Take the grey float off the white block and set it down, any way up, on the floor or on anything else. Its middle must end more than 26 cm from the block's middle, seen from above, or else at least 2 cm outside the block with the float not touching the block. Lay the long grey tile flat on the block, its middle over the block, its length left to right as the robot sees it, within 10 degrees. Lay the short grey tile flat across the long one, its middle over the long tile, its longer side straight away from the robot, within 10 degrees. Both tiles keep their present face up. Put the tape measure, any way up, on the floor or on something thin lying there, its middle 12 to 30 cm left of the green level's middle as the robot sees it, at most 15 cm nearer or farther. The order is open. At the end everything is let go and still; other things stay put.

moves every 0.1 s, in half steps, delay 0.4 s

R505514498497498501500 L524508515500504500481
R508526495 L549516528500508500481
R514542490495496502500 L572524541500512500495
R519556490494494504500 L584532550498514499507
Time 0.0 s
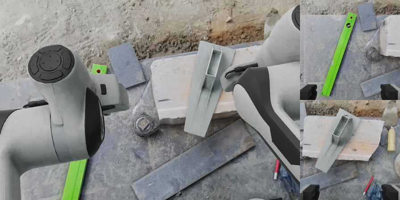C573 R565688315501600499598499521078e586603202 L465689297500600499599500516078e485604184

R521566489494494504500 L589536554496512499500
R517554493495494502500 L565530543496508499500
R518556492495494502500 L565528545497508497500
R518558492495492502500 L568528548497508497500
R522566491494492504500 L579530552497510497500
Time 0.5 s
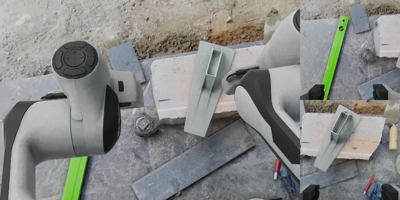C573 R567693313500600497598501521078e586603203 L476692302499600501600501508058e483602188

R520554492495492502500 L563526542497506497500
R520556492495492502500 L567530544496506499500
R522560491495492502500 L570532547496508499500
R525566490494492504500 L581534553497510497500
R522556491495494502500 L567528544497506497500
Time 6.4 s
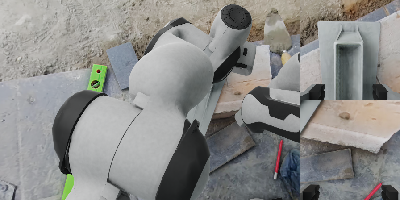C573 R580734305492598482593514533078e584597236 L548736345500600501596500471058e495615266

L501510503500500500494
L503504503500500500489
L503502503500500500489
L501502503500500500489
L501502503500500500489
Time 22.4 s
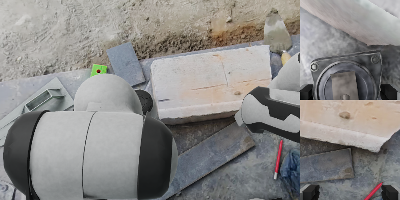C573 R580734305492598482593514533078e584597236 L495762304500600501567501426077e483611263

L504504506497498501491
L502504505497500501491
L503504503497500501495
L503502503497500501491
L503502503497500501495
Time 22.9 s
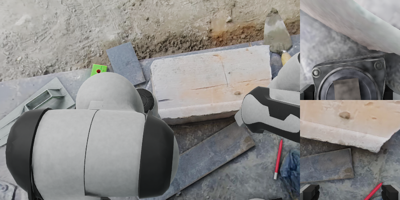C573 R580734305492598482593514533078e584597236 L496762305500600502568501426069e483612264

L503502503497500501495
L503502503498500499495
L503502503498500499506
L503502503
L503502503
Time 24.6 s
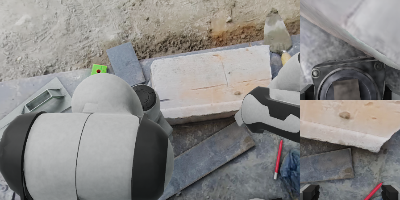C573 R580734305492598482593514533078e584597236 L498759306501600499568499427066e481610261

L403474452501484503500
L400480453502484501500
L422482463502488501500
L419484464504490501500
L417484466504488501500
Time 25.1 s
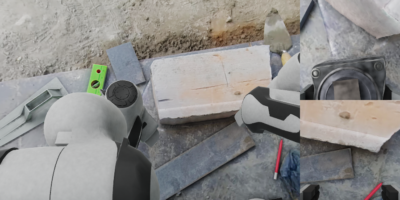C573 R580734305492598482593514533078e584597236 L485751304501600500575499433066e476604250

L405484461506486502500
L422484468506488502500
L421484467506488502500
L419484464506488500500
L409484463506486500500
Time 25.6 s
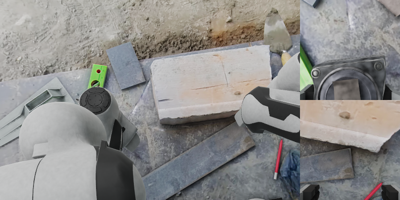C573 R580734305492598482593514533078e584597236 L470751299500600498581499441066e472603247

L425484466506490502500
L421486465506488502500
L419486464506488502500
L409486463506486502500
L426486469506490502500
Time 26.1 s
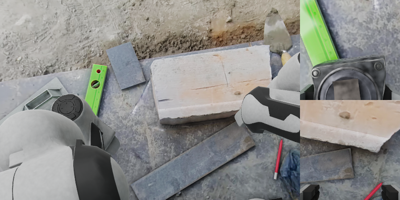C573 R580734305492598482593514533078e584597236 L456751295501600498586498450066e468602245

L422486469506488502500
L418488473506488502500
L408488471504486501500
L423490476504488501500
L420494475502488501500
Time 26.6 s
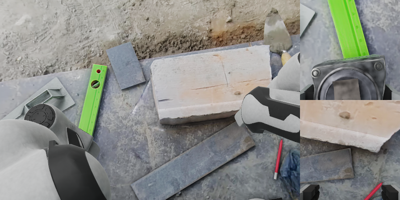C573 R580734305492598482593514533078e584597236 L442751290501600499591499458066e463602243

L418496473502488501500
L408500471500486500500
L426500475501488498500
L426510475501488498500
L430520477501488498500
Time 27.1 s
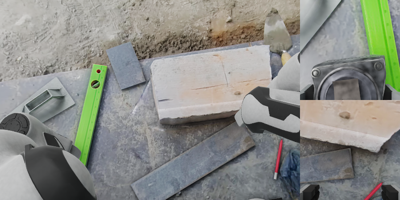C573 R580734305492598482593514533078e584597236 L428750286499600501594501467066e460603241

L437522479501488498500
L450532484501494498500
L464538489
L473538492
L480530497
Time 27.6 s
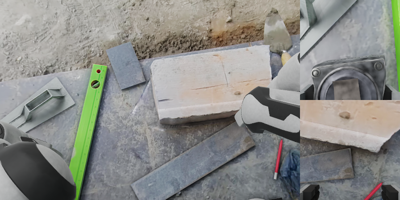C573 R580734305492598482593514533078e584597236 L415752282499600501597501477066e454605242

L485524499
L487520500
L489518500
L490516498
L490516498
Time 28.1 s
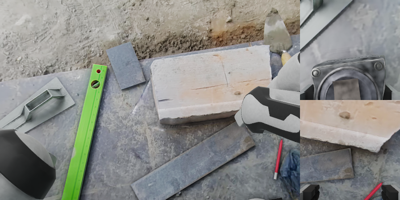C573 R580734305492598482593514533078e584597236 L410758280501600499598499479066e447609246

L490516498
L490512498
L490510498
L490510498
L490510498
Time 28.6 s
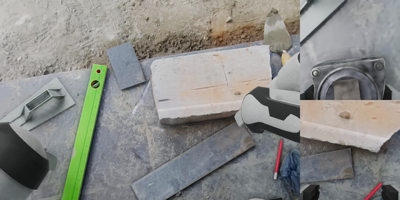C573 R580734305492598482593514533078e584597236 L410762280501600499598499479066e444611249

L490510498
L490510498
L490510498
L490510498
L490510498
L490510498504500501514
L490510498504500501512
L490510498504500501509
L494506498
hold
L500496500
L500494500
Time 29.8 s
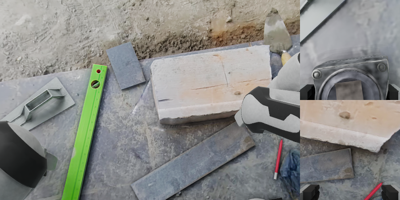C573 R580734305492598482593514533078e584597236 L409763280500600500598500479079e443612249

L502494501
L501466498
L501440498
L514412503497502501500
L528392504
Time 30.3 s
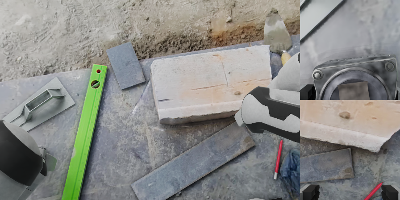C573 R580734305492598482593514533078e584597236 L408764280500600501598500479078e442613249

L560408511494510506500
L586432516490516509500
L606458519488520510500
L586478510489512507500
L584488509489512507500
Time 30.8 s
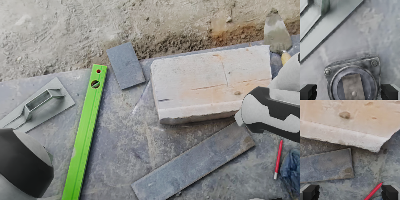C573 R580734305492598482593514533078e584597236 L408755282499600501597501477078e448608246

L580492508488512509500
L589494513488514510500
L574492508490510509500
L578492503490512509500
L581492493490512511500
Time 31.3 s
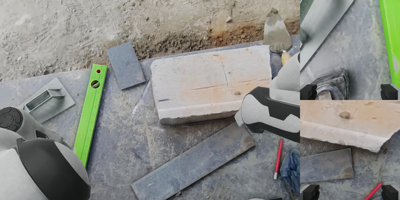C573 R580734305492598482593514533078e584597236 L422750288494600497594505465078e459603243

L591492490489514513500
L572492488492510510500
L574490482491512512500
L576490472491514514500
L588490468490518516500
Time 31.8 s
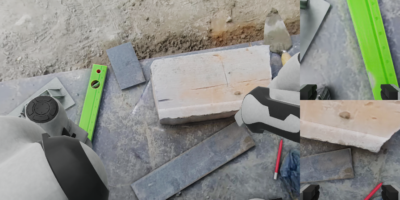C573 R580734305492598482593514533078e584597236 L439751292488599493588508454078e464603245

L572490471493514514500
L574490467493516514500
L574490461492518516500
L580490455489520517500
L564488459492516516500
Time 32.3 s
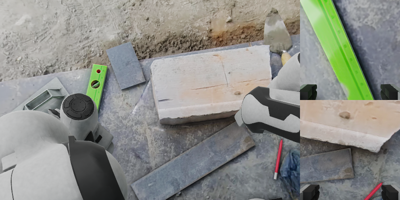C573 R580734305492598482593514533078e584597236 L452752291483598490583509445078e469602245

L564488457494516517500
L565488451494516517500
L571490445493518519500
L556488452496514518500
L558488451496514516500
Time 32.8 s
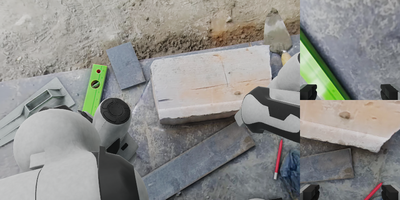C573 R580734305492598482593514533078e584597236 L468752286475596486574510434078e475601244

L559488449496516516500
L568490442496516518500
L554490451496512516500
L556490450496512516500
L557490448496514516500
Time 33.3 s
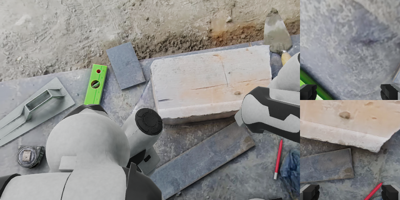C573 R580734305492598482593514533078e584597236 L479753280468594485566511425078e480601242

L563490444496516518500
L549490454498512516500
L545494452498512516500
L540500455499512515500
L537504458497512514500
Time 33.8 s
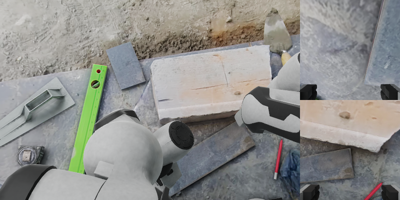C573 R580734305492598482593514533078e584597236 L494753271461591485555510417078e486600240

L533506461497510514500
L521506471497504514500
L515510478500500511500
L509514480501498509500
L505514481501496509500
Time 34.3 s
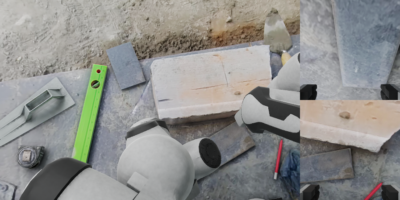C573 R580734305492598482593514533078e584597236 L503753264455589487546510412078e491601239

L505516481502498507500
L504516482504498508500
L505516485504498506500
L505516485504498506500
L504514489504500506500
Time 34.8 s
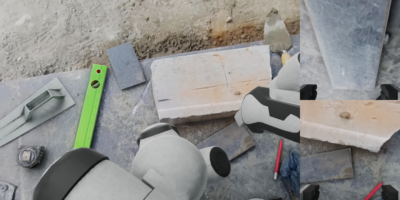C573 R580734305492598482593514533078e584597236 L506755259453587486544509411078e494602241

L502510494505500504500
L501506498505500504500
L498504499507500505500
L498504499507500505500
L496504499507500505500
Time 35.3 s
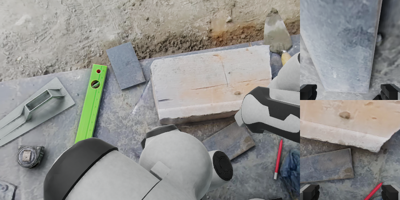C573 R580734305492598482593514533078e584597236 L507757257452586485545509411078e496603243

L496504499
L496502501
L497500503
L497500503
L497500503
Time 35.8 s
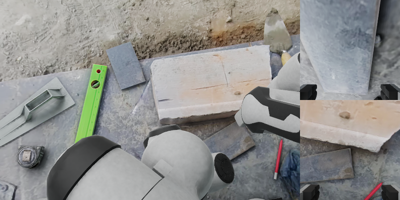C573 R580734305492598482593514533078e584597236 L508757256451586486544511411078e497603244

hold
hold
hold
hold
L504504495
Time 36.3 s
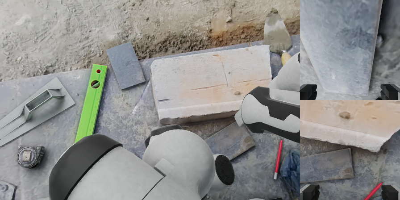C573 R580734305492598482593514533078e584597236 L508757256451586487545512411078e497604245

L506508489
L506508489
L505512491
L504516495
L503516499
L503518499
L505518498
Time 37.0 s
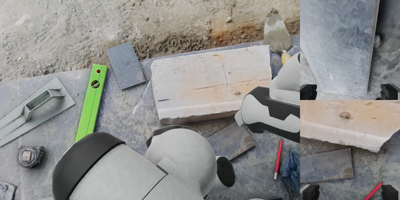C573 R580734305492598482593514533078e584597236 L508758255450586487544513411078e498604246

L505516498
L507514498
L507510498
L507508498
L507506498
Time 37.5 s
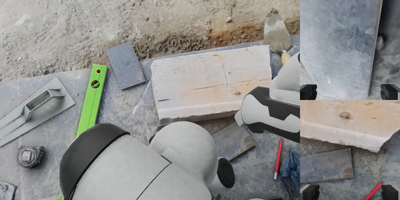C573 R580734305492598482593514533078e584597236 L507760255449585488544514411078e499606249

L505504498
L506504496
L506502496
L503502497
hold
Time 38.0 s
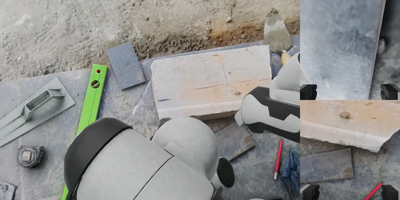C573 R580734305492598482593514533078e584597236 L508762255449585487544513411078e500607251

hold
hold
hold
hold
hold
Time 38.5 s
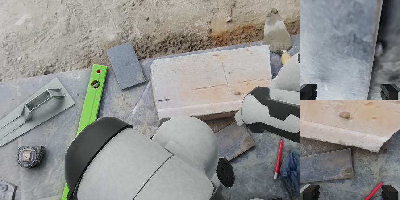C573 R580734305492598482593514533078e584597236 L508762255450586487545513411078e500607251

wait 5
R498502499 L498498506
R498506499 L495498509
R496510499 L493498512
R495514496 L493498514
R494518498498500499500 L495498515
R492522497 L494498517
R490524498 L495498519
R489526500501502498500 L494498521
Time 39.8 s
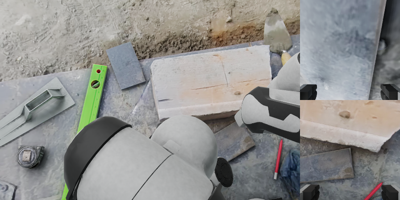C573 R580734305492598481593514533078e584597237 L507762255450586487545513412078e500607251

R487530502 L492498527
R485532501500502500500 L491498531
R485532499 L488496534
R485532499 L488496534
R487532502500502500500 L487496536
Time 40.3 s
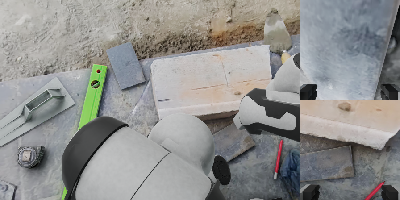C573 R580737303493598479593514533078e583597240 L506762257450586487545513412078e499607252

R487532502 L488496538
R487532502 L488496540
R487532502500500500500 L488496540
R489532502 L486496539
R489532502 L486498539
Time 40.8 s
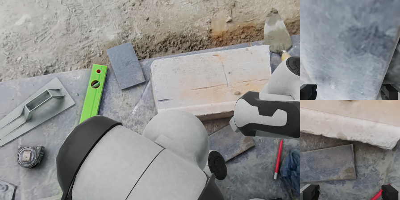C573 R579742302494597477594513532078e582597246 L504762260450586487546513412078e498607253

R489532502502500501500 L486498539
R489532502 L486498539
R490532503500498500500 L486498539
R493532502 L485498541
R493532502 L485498541
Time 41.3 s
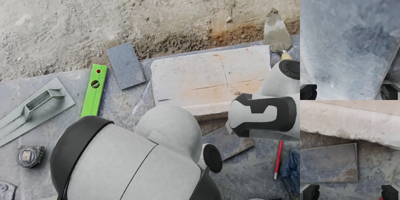C573 R577746301495597475594513531078e580598252 L502762264451586487546513412078e497607253

R493532502501498503500 L483498541
R493530502 L488498534
R495528502502496501500 L490500526
R496526505 L499498515e488502510
R496524505 L502498505e489502507
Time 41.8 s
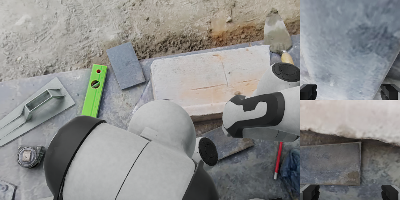C573 R575750300495596473594513530078e577600258 L500762268451586488546513412078e495607254

R496522505 L506484502
R497520503502498501500 L504472499
R499516504 L500454500
R501512504 L495442502
R500508506 L489442502
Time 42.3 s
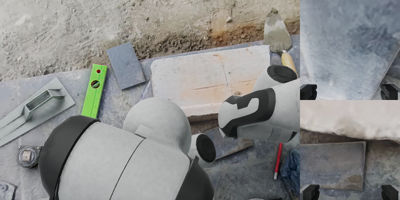C573 R574754299496596472594513530078e575602263 L499762269452587488546513412078e494607254

R500506506506498502500 L485450501496488501500
R500504506506498502500 L484462498494474498500
R501504504 L484472496493460495500
L484478496494454494500
L485482495492452493500
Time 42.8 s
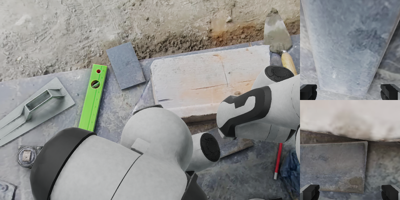C573 R574756299496595471594513530078e574603266 L500757270452587488546513412078e492604249

L487484495493450491500
L487486495493450491500
L487488495493450489500
L486488497493448489500
L486490497494448487500
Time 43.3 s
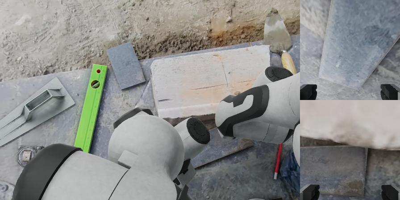C573 R574756300496596472594513531078e574603267 L499754270460588475568510427078e489602245

L488490498494448487500
L488490498496448488500
L491490497497450486500
L492490497497450486500
L492492497497448486500
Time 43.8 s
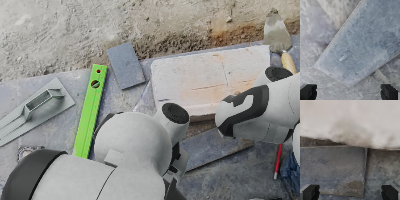C573 R574756300496596473594513532078e574603267 L497753270475589461589505454078e487602245

L494492500498448487500
L496492501498464489500
L498492499500480489500
L501492498501492492500
L505492498501498492500
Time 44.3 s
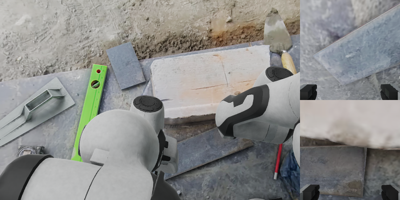C573 R574756300496596473594513531078e574603267 L495753270495589454599499487078e484602245

L504492499502498494500
L504492499502500494500
L503494499
L503494499
L503496499
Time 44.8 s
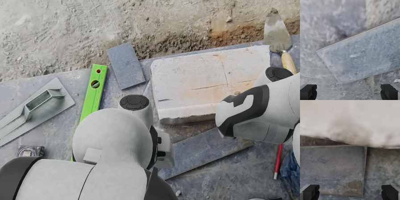C573 R574756300496596473594513531078e574603267 L494753270502588453600497499078e483602245

hold
hold
hold
hold
L498502499497484497500
